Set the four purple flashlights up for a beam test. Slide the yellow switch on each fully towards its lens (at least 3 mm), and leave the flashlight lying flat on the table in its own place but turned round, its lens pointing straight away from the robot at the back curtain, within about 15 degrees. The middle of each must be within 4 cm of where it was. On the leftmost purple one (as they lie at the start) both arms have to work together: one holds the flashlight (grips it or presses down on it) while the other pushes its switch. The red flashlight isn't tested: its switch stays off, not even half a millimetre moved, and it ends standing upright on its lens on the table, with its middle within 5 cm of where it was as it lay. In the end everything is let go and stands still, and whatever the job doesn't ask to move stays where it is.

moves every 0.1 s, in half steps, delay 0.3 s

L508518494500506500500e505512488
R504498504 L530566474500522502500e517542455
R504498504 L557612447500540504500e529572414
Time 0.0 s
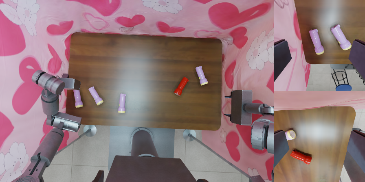C587 R618721240502600501495501400082e576601227 L412722265498600496600501493082e406696224

L581634421500554500500e541582384
L592626405500556496500e542574370
R502498502 L584600407500546494500e537554382
L554560433498530494500e523530419
L520524469498510498500e508510466
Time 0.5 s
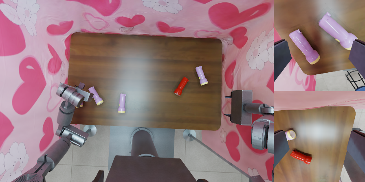C587 R618721240502600501495501400082e576601227 L425744254497600500592503462082e412708208

L502508492
L498504498
L496502498
L496502498
L498502498
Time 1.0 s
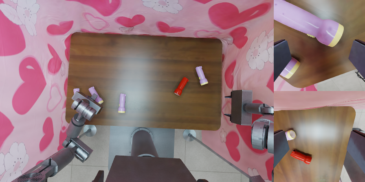C587 R618721240502600501495501400082e576601227 L435754244500600501584501446082e416714193

L498504498
L496504498
L496502498
L498502498
L498502498
L496504496
L496504498
L496502498
L500512498
L504522500
L500528498
L496530496
L496526496
L496526496
L496528496
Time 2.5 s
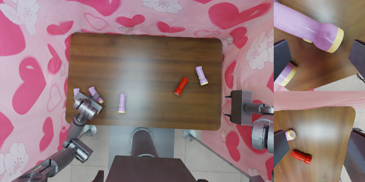C587 R618721240502600501495501400082e576601227 L436758245501600501584500446082e416715192

L496524496
L500518504
L503516510
L502510506498502500495
L498504500498502500495e490498505
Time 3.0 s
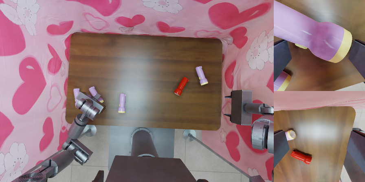C587 R618721240502600501495501400082e576601227 L437764244501600501584500446082e415715190

L496502498500500502491
L496504498500500502491
L498504496498500500491
L496502498498500500491
L496502498500500502491
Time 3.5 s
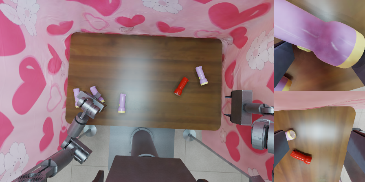C587 R618721240502600501495501400082e576601227 L437765246501600501584500445072e414715191

L496504498500500502491
L496504498498500500491
L496502498498498500491
L496502496500498502491
L498504496500500502495
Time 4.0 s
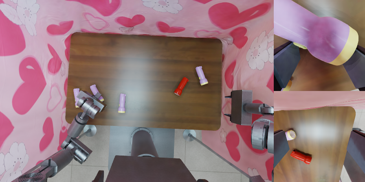C587 R618721240502600501495501400082e576601227 L437765246501600501584500445056e414715191

L498504498498500500495
L496490498498500500495
L496478498500500502505
L498484500
L500492508498484500500
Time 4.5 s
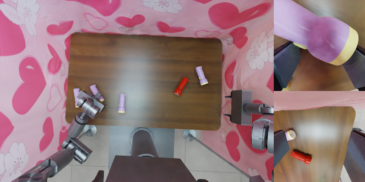C587 R618721240502600501495501400082e576601227 L437765246501600501584500445055e415715191

L499490514498468500500
L499488518500462500500
L501488518500462500500
L503490518498462502500e511492521
L503490518498462502500e505492522
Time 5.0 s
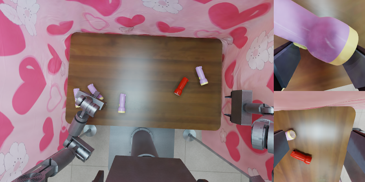C587 R618721240502600501495501400082e576601227 L437761248501600501591500459055e418714194

L499488520500464500500
L501488518500464500500
L500494508498442500500
L498500500498420500500e526498498
L500502496498414500500e520498493
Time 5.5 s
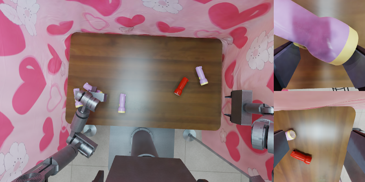C587 R618721240502600501495501400082e576601227 L438757254500600501600500493055e423712198

L498502498500416502500
L500504498500414500500
L500504496498414498500e526496494
L500504494498416500500e516496497
L498504496498416502500
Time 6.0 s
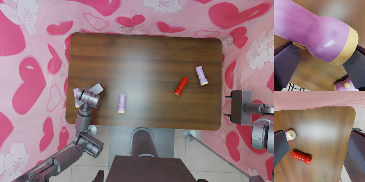C587 R618721240502600501495501400082e576601227 L437756255500600502577499564055e431711198

L500504496498452500500
L500502496498490500500
hold
L498502498
L498504498
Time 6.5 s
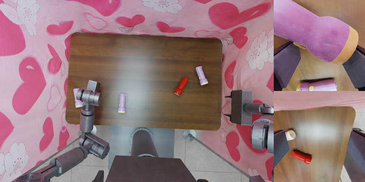C587 R618721240502600501495501400082e576601227 L438756254500600501524499597055e439709196

L498504498
L498504496
L498502496
L498502496e490504499
L498504498e490504499
L496504498
L496502496
L496502496
L498504498
L500510506498484500500
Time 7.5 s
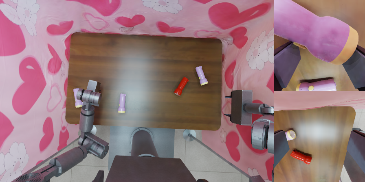C587 R618721240502600501495501400082e576601227 L438756255500600501525499597055e438709197

L499514512498468500500
L501514516500464500500e489498511
L503516516500464500500e481502513
L499516516498464502500
L499516516498462502500
L501516516498462500500e489498513
L501514516498464500500e479500515
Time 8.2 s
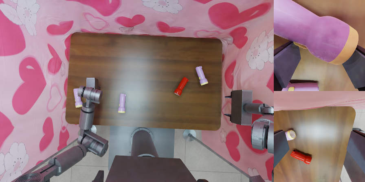C587 R618721240502600501495501400082e576601227 L439759259500600501496499600055e437708199

L495514518500464502500
L499516518500464502500
L500516506498480500500
L500516498e464510504
L498514496e452514503
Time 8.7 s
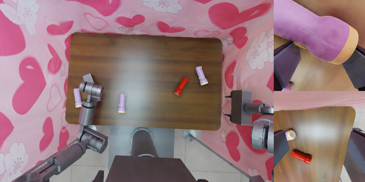C587 R618721240502600501495501400082e576601227 L439763264500600501461499592055e436707203

L490514495
L494508498498500502521
L496504496498500502521
L498504496500500500511
L498504496
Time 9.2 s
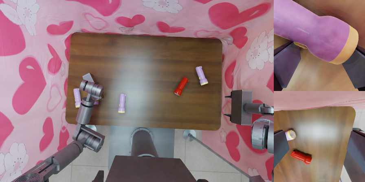C587 R618721240502600501495501400082e576601227 L439765265500600501455499590060e431708204

L496504496
L498504498
L498492496
L496478496
L498474498e469500514
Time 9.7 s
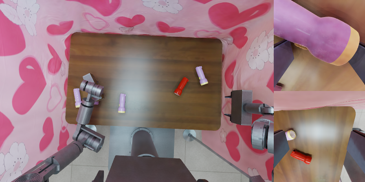C587 R618721240502600501495501400082e576601227 L439765265500600501455499590075e431708204

L498476498e461502518
L490478497
L496476500
L498476498
L498476498e479496515
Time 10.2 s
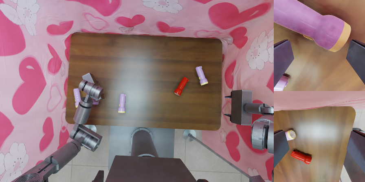C587 R618721240502600501495501400082e576601227 L440759265501600501456500590075e428708206

L498488498e475498513
L494500500
L496504498
L496504498
L496504498
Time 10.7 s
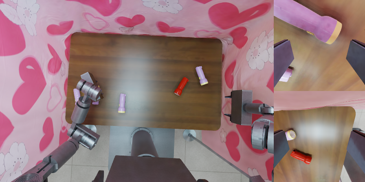C587 R618721240502600501495501400082e576601227 L440754265501600501456499590075e425707209

L498502498
L498502496
L496504496
L496504498
L498504498
L496504498
L496502498
L498502496
L498504496e500500500
L496504498498502502500e500500500
L494504498498504502500e500500500
L494504496498506502500e498502498
L494504496498510502500e496502498
L494504496500512500500e496502496
L494502494500514500500e496504496
L492504494498518502500e496502496
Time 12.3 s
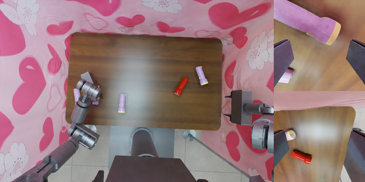C587 R618721240502600501495501400082e576601227 L440754265500600501459500591075e425707209

L492504496498520502500e498502498
L492504494498520502500e496502496
L492504494500522502500e494504496
L490504493500524502500e494504494
L490504491498526500500e496502496
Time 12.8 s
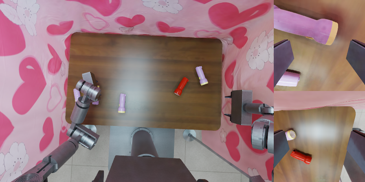C587 R618721240502600501495501400082e576601227 L439754264500600501475499597075e424707208

L490504491498528500500e494502496
L488504493498530502500e494502496
L488504491498532502500e494502496
L488504491498534502500e494504496
L488504491498534502500e494504496
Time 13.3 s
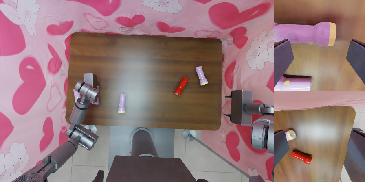C587 R618721240502600501495501400082e576601227 L437754263500600501500499600075e423708207

L488504491498536502500e492504494
L488504491498538502500e492504494
L489504489498538502500e492504494
L487504489498540502500e492504494
L487504489498542502500e492504494
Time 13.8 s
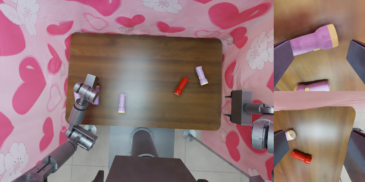C587 R618721240502600501495501400082e576601227 L435754262499600501534500594075e422709206

L487504489498542502500e492504494
L486504491496544502500e492504494
L486504491496544502500e492502496
L487504489498544502500e492504492
L487504487498546502500e492504492
